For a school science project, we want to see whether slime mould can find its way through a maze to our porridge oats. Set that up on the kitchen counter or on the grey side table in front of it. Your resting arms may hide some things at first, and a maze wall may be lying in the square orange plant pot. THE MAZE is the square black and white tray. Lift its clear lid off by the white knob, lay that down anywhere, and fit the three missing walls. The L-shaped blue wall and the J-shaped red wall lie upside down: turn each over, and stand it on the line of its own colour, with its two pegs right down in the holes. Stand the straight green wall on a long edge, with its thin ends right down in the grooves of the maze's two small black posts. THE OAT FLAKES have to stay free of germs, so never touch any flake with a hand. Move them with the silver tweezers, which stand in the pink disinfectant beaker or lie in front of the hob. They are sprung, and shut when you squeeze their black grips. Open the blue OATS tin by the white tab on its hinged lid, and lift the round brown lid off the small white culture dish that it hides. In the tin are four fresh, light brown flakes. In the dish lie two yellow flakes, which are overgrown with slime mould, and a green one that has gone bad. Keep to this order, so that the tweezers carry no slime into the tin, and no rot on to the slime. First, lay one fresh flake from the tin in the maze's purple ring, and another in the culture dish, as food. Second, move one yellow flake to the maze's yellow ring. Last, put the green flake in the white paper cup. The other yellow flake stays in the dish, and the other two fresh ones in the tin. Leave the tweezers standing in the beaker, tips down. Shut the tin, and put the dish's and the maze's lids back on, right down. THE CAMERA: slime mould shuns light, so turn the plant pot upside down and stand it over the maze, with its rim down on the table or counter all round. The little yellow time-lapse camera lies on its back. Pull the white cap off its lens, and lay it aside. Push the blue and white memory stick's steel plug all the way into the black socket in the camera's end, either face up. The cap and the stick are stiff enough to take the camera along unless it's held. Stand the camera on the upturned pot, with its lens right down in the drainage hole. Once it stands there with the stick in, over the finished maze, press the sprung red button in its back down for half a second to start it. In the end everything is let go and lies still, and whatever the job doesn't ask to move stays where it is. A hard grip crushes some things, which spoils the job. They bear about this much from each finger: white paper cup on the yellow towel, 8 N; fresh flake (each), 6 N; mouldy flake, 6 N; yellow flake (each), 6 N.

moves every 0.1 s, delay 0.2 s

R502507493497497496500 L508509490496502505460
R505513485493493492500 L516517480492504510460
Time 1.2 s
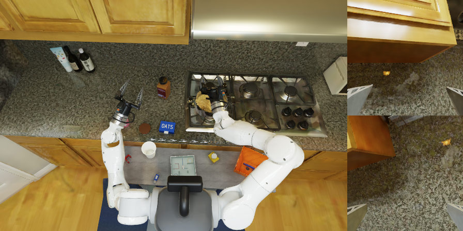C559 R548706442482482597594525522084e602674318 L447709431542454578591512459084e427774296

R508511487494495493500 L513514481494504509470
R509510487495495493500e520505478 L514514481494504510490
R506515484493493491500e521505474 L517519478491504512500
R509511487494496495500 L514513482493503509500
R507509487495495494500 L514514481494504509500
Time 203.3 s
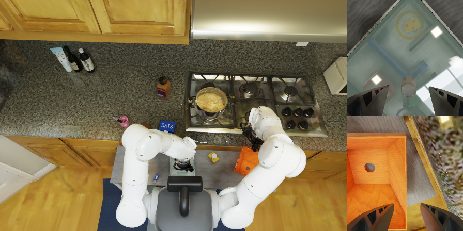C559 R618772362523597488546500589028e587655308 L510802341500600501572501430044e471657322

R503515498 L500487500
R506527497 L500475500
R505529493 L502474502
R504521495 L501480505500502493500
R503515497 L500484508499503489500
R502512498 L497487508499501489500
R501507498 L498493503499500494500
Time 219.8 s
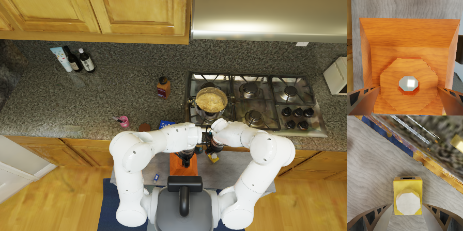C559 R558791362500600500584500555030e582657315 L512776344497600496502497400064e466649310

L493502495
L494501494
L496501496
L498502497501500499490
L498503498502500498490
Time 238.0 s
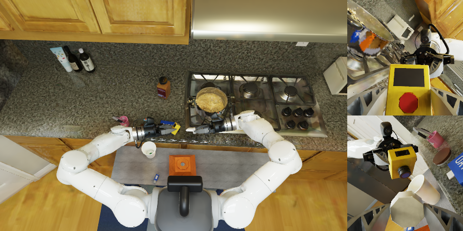C559 R526752380405527486510571569033e610693322 L500749384598510519521437425044e399694310

R492507505510490486490 L478505506512507513490
R493508505510490486490 L478506506512508513490
R493509505510490486490 L478505506512508513490
R493510505510490486490 L478505506512507513490
R493511505510490486490 L478505505512508513490
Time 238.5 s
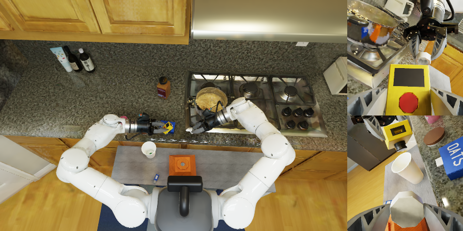C559 R523757382418552478513556582033e601687328 L489752386595530509521460411044e400690311

R492511505510490486490 L478505505512508513490
R492511505510490486490 L478505506512508514490e501495499
R493511505510490486490 L478504505512508513490e500496497
R493512505510490486490 L480501506513507512490
R493512504510489486490 L479504505512507513490
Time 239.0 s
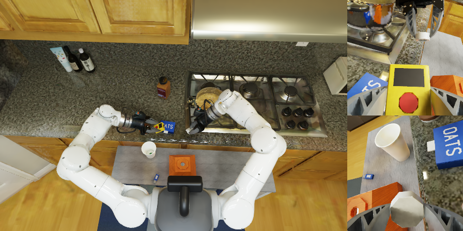C559 R520763384438574476509538592033e590680332 L477756388586550504514485402044e402686312

R493513504510489485490 L479504505512508513490
R494513504510490485490 L479504505512508513490
R494514503510490486490 L488502503507505507490
R494515502510490486490 L497499502502501502490
R495516502509490485490
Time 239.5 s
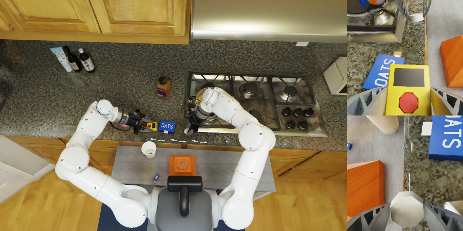C559 R517769387461590481501521598033e578675334 L468758389576565505503505400044e403683311

R495516502509489485490
R495516502509489485490
R495516502509490485490
R496517501507493490490
R498517499504496494490
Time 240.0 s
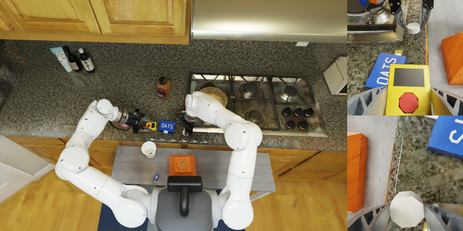C559 R515777389488599492487506599033e565671334 L468758390575566506502506400044e404682310

R500515499502497496490
R500514499501498497490
R500511500501499497490
R501510500501499497490
R500509500501498498490
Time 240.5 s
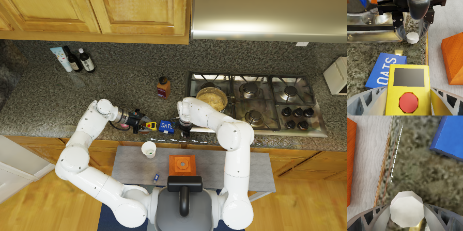C559 R514785389497600498481501598033e558672335 L468758390575566506502506400044e404682310

R501507500
R501507499
R501507499
R501505499
R501502499
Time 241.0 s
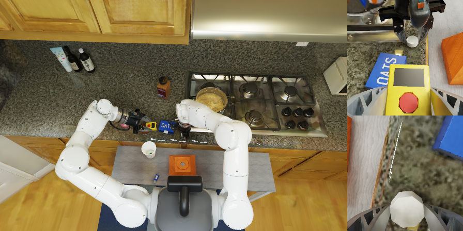C559 R514788389499600499479500598033e557673336 L468758390575566506502506400044e404682310

hold
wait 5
R500501500500500499519
R500501500500500499519
R500500500500500500516
hold
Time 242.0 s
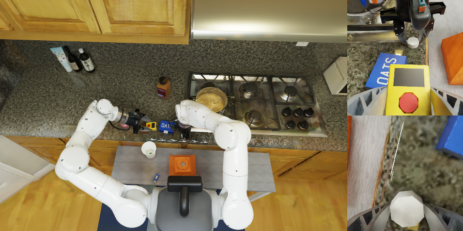C559 R514789389500600499479501598048e556674336 L468758390575566506502506400044e404682310

hold
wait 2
R500485500
R500470500
R491460490499494502500
R481459478497487505500
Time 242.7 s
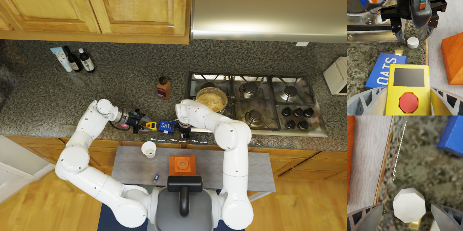C559 R514785389500600498479502598050e556672335 L468758390575566506502506400044e404682310

R476462469496484506500
R476464468496484506500
R477474469496484505500
R478483471496486505500
R484490476496489504500
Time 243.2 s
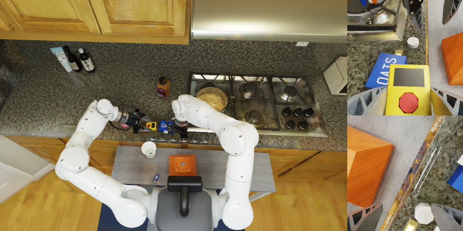C559 R505767377493599492457504590050e559663328 L468758390575566506502506400044e404682310

R483495475497489504500
R480499472497488504500e495496496
R482500474497489503500e493497496
R483504475497490503500
R480507471496489504500
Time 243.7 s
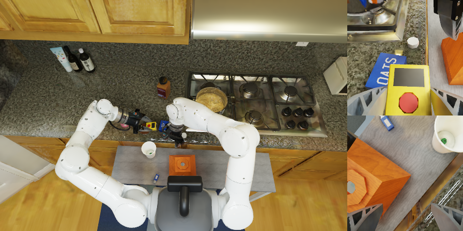C559 R495764363488598483437506578050e558662327 L468758390575566506502506400044e404682310

R481509471496489504500
R482513473496489504500
R482517473496488504500
R483517472496488503500
R484520474496489503500
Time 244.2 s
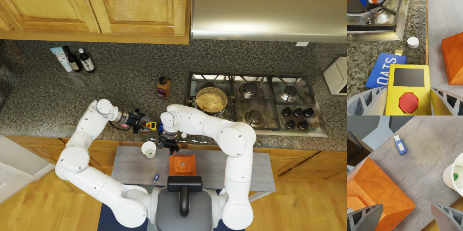C559 R487768352485596476425505566050e556663328 L468758390575566506502506400044e404682310

R484524475497489503500
R485525476497490503500e484511507
R486527477496490503500
R489530480496491503500
R491528483497492502500
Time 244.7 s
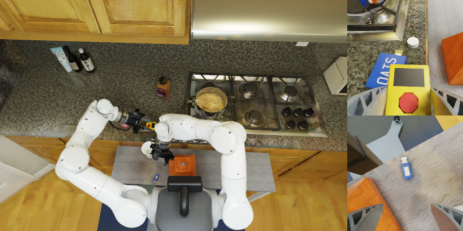C559 R478779340485594468413503550050e550668332 L468758390575566506502506400044e404682310

R494517489498495501500
R494514492499496501500
R494515493499496502500
R495515491498496501500
R496511493499497501500
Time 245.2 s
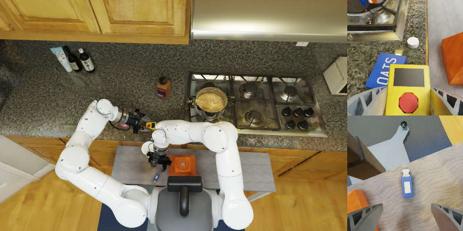C559 R474789334486592463408501540050e544675335 L468758390575566506502506400044e404682310

R496509495499498501500
R498508495499498501500e501510506
R498507496e502511507
R496505495499498501500
R496505495
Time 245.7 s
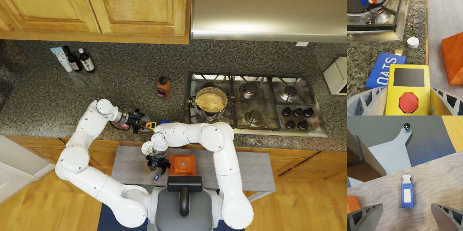C559 R473795331486591461407501536050e542679338 L468758390575566506502506400044e404682310

R497505496499498501500
R498503498
hold
hold
hold
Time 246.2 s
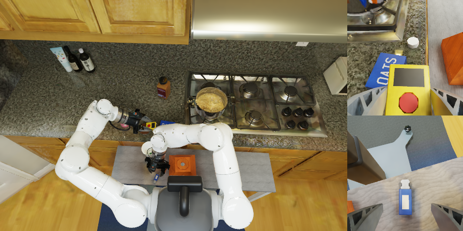C559 R472796329486591460406500533050e542682339 L468758390575566506502506400044e404682310

hold
R501511499500500500489
R501519499500500500489
R503518498500500499493
R501514500
R500512500e503513506
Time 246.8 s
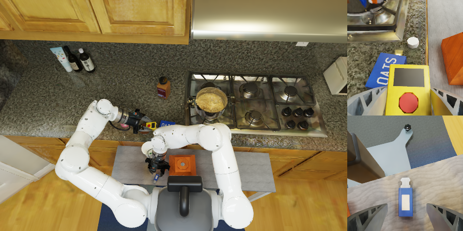C559 R472801329486591460406500533040e541684340 L468758390575566506502506400044e404682310

R500511500e505514507
R498505499
R499504500
R499505501
R500507500
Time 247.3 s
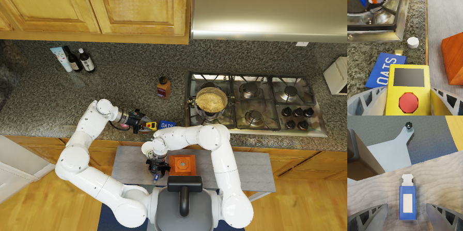C559 R472806329486591460406500533040e542690342 L468758390575566506502506400044e404682310

R500508500e503510504
R500507500e505511505
R498502499
hold
hold
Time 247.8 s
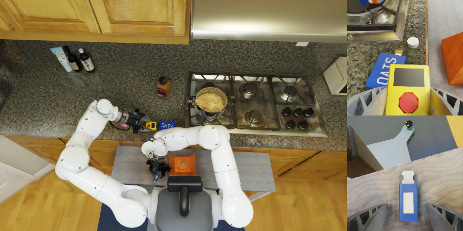C559 R472810329487591460406500533039e542692343 L468758390575566506502506400044e404682310

hold
R500500500500500500461
R500500500500500500461
R500500500500500500476
R500500500500500500483
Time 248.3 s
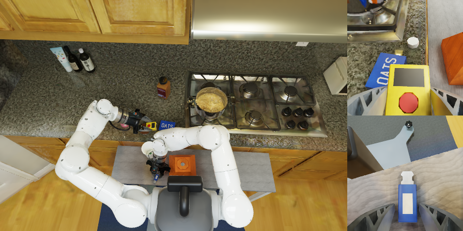C559 R472810329487591460406500533022e542693343 L468758390575566506502506400044e404682310

R500500500500500500483
R500500500500500500483
R500488500
R500477500
R499471501
R500471501
R504468513501508500490
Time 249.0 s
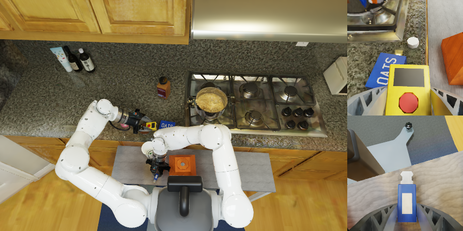C559 R472803329487591460406501533018e545688342 L468758390575566506502506400044e404682310

R508465526502516499490
R511464533503519499490
R511465532503519499490
R512466533502519499490
R512466535502519499490
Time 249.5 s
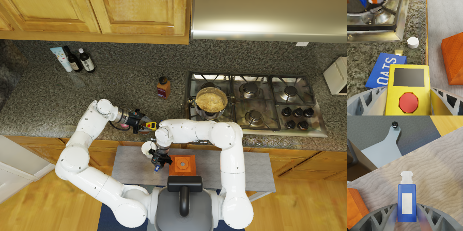C559 R475788339480592466415501553018e554679339 L468758390575566506502506400044e404682310

R513468538503519499490
R513468540503520499490
R514470541503520498490e510483487
R514470542503519498490e506484487
R515473541503519498490
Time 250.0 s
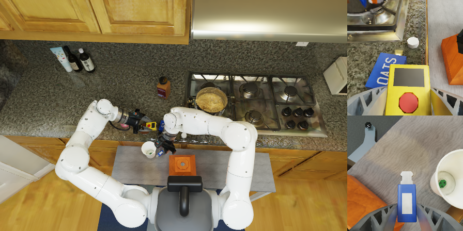C559 R481772357472593478438500579018e563671335 L468758390575566506502506400044e404682310

R514474540503520499490
R513478537503519499490
R512481535503518499490
R508488523502512499490
R507490521502512499490
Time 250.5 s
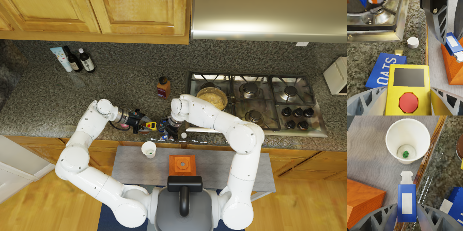C559 R489759377470595494471497596018e566666330 L468758390575566506502506400044e404682310

R508491523502514499490
R507492521502511499490
R499494516501509500490
R492496513501508500490
R491498511501507499490
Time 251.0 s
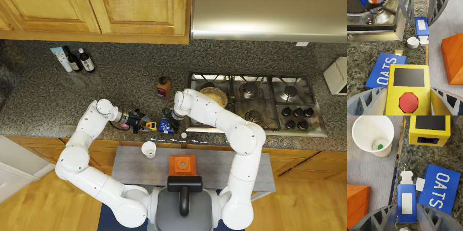C559 R492756386471596502490495599018e566665330 L468758390575566506502506400044e404682310

R493499506501504500490
R493499502
R492500499e491499499
R491501499e489499500
R493501501
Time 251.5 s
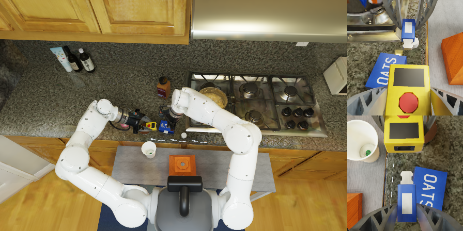C559 R488755390471596505498494600018e563666330 L468758390575566506502506400044e404682310

R493500501
R493500500
R495500499
R497500499
hold
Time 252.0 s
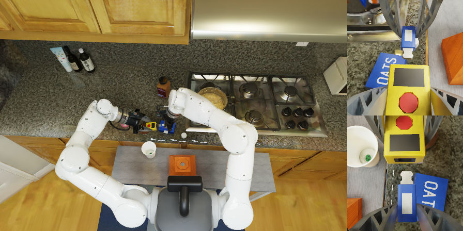C559 R485756390471596505498494600018e559666331 L468758390575566506502506400044e404682310

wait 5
R497500500500500499490
R494501500
R493501499500500498490
R496501500
R497500500
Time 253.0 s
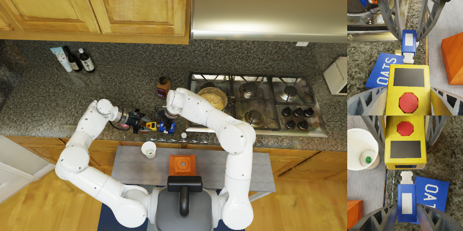C559 R483756390472596505498494600018e558666331 L468758390575566506502506400044e404682310

R498501501
R497501500
R496501500
R496500500
R497501500
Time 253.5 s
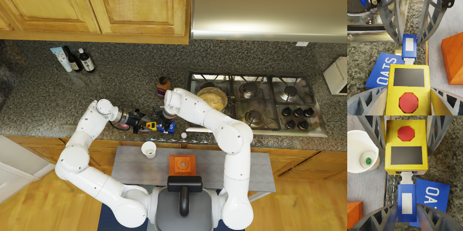C559 R482756390473596505498494600018e555667331 L468758390575566506502506400044e404682310

R497500501
R497500501
R496501500
R496501500
R496500500
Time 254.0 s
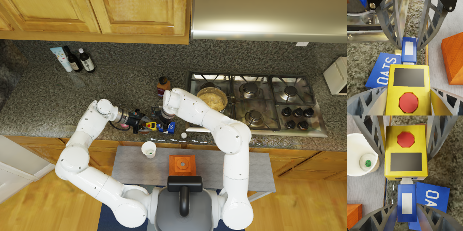C559 R480757390473596505498494600018e554667331 L468758390575566506502506400044e404682310

R496500500
R496500500
R497501500
R496501500
R497500500
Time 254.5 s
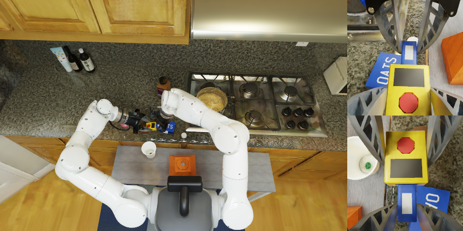C559 R478757390474596505498494600018e553667332 L468758390575566506502506400044e404682310

R498500500
R498500500
R498500500
R498500500
R498500500
R498500500
R498500500
R498500500500500501525
R498500500500500500525
R499500499500500500520
hold
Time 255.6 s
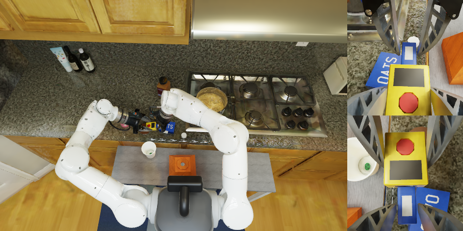C559 R478757390473596505498494600030e552668332 L468758390575566506503506400044e404682310

hold
hold
hold
R503490500 L497499500
R505480499 L496497500
R507474501 L495496501
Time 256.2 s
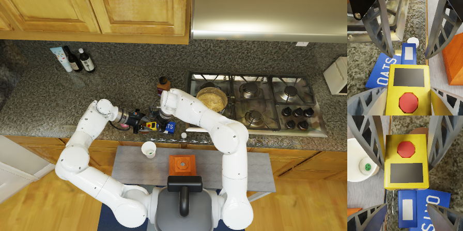C559 R478757389473596505498494600042e553667331 L468758390575566506502506400044e404682310

R507474501 L494495501
R519487500500502500500 L503500493501503501490
R531499499500503500500 L512504486501507503490
R539506496499504500500 L518506481500509503490
R524503496 L512503489500505502490
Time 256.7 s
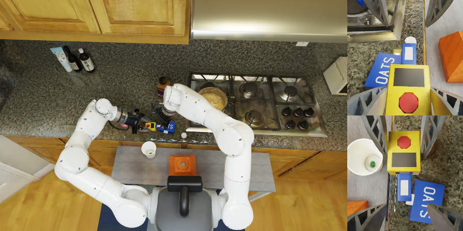C559 R483748389473596505499494600042e556663328 L468758388574567503499507400044e404682310

R524503496499502500500 L512503489501505502490
R530504496500503500500 L515505486501507503490
R538505497500504500500 L519506482500509503490
R524504497e513495491 L512503490500505501490
R524504497499502500500e512495491 L512503489501505502490
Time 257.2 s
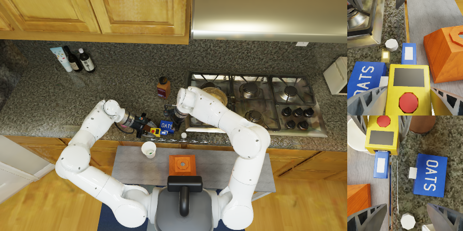C559 R498750387473596506505495600042e568661324 L475760380570571495486507401044e405679311

R531505496499503499500 L515505485501507503490
R539506496499505499500 L519505481501509503490
R524503497 L511503490500506502490
R524503497500502500500 L512503489500506502490
R530504496500503500500 L515505486501507502490e504499504
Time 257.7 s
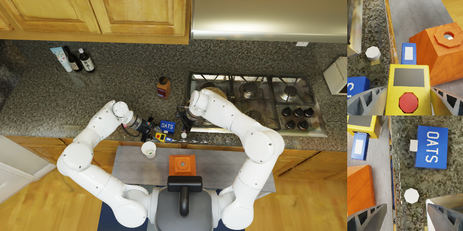C559 R513752385474596506511497599042e579659319 L482763372566574486473506404044e408677312

R538506496499504500500 L519507481501509503490e505498505
R523504497 L512504489500505502490
R524504496499503500500 L512504489500505502490
R530504495499503500500 L515506486500507502490
R538505495499504500500 L519507481500509503490
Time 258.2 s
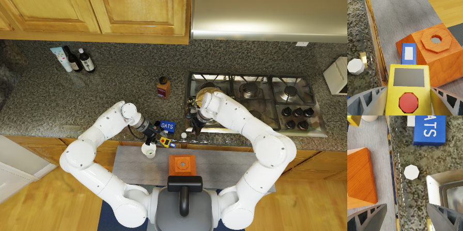C559 R525753383474596507515497599042e586659315 L488765366561577480463506407044e411675314

R523503497 L512504488500505502490
R523504497500503500500 L512504488500505502490
R530505495500503500500 L515505486501507503490
R538506495499504500500 L519506481501509503490
R523503496e507499491 L512504488500505502490
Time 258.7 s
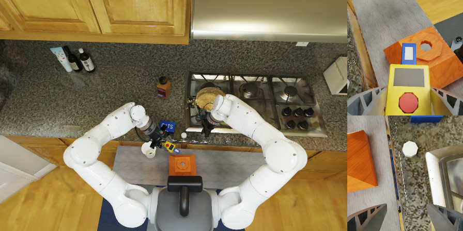C559 R541756381475597508520497598042e594660309 L495768358554580473450504413044e415673318

R523503497499503500500e506499490 L511505489500505502490
R531504496499503500500 L514506486500507503490e509500509
R535506495499504500500 L517506483500508503490e510500510
R523504496500503500500 L512504488500506502490
R518503497500502500500 L510503490501505501490
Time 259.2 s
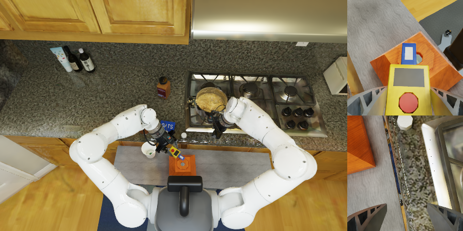C559 R556758379475597508526499597042e600661304 L502770351547582467440502420044e421671321

R518502497499502500500 L509504491501504501490
R518503497 L509503491500504502490
R515502499 L507503493500503502490
R512501500500502501500 L506502495
R510501500 L505502496500502500490
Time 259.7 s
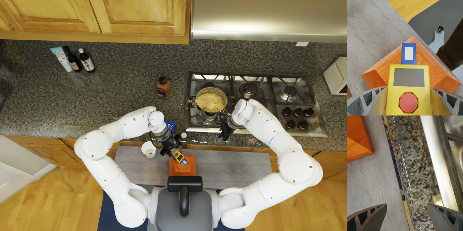C559 R564759377476597507528500596042e604663300 L506772346542584465434501425044e425670323

R509501500 L505502496
R509501499e499497497 L505502496500502501490
R509500499e499497497 L504501496
R510500500500502499500 L504501497500502501490
R506500500 L503501498
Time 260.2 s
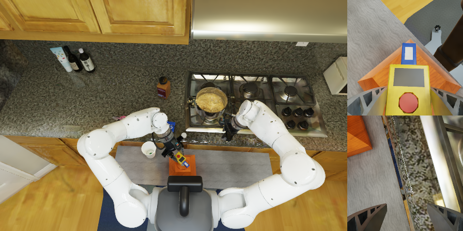C559 R568759377475596507529500596042e605663299 L508772344540584464432501427044e427670324

R503500500
hold
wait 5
L502502499
L503503497
L504504495
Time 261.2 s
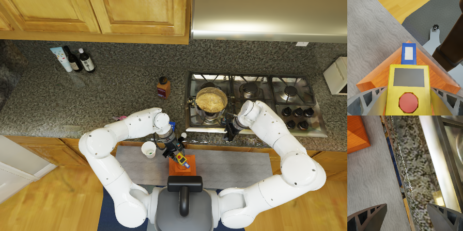C559 R570759377476597508531500595042e605663298 L509773344539584463431500428044e428669325

L504504494
L505504494
L505504494
L504504494
L504504495
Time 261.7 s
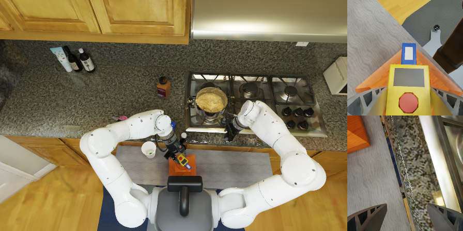C559 R570759377476597508531500595042e605663298 L512775342539584463431500428044e429669326

L502505497
L501505498
L500505498
L499505499
L499504499
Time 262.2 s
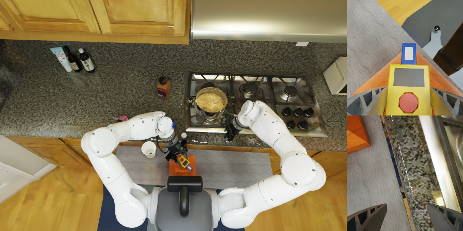C559 R570759377476597508531500595042e605663298 L513776340539584463431500428044e430670327

L500503499
L500503499
L500503498
L499504498
L499505499
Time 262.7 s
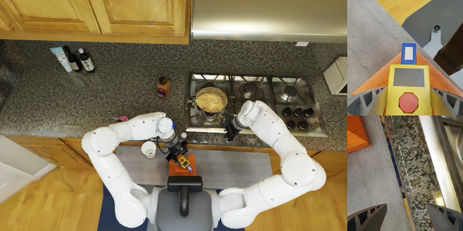C559 R570759377476597508531500595042e605663298 L513777340539584463431500428044e430670327

L499505499499500499490
L498505500497500497490
L497505500496499497490
L498503502497499497490
L498502501497500496490
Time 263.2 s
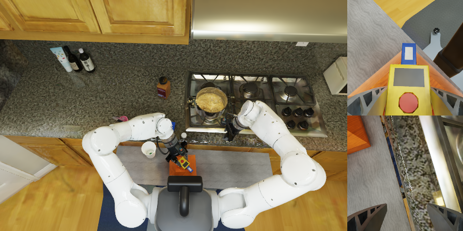C559 R570759377476597508531500595042e605663298 L513779340541582461431500428044e429672328

L498503501496500496490
L497503501496499497490
L498503501496499497490
L499502501
L499502500
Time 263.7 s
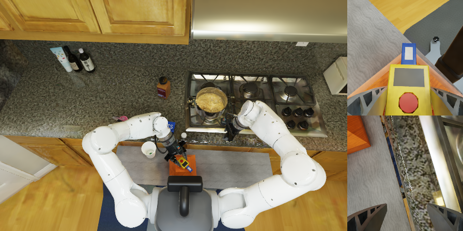C559 R570759377476597508531500595042e605663298 L513780340546577456431500428044e427676330

hold
hold
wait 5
R500500500500500500540 L499501500500500500515
R500500500500500500540 L500501500500500500515
R500500500500500500529 L500500500500500500514
